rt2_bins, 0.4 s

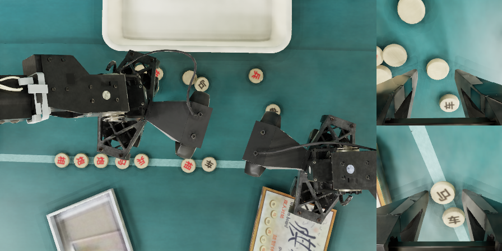R -25 -188 13, 0 -1 -100, 95 -33 0, 32. L 61 93 26, 1 -3 -100, -96 28 -2, 36. Camera -10 2 863, 5 1 -100, 2 -100 -1

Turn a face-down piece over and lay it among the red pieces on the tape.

0 128 128 128 128 128 128 123 128 128 120 131 128 128 103
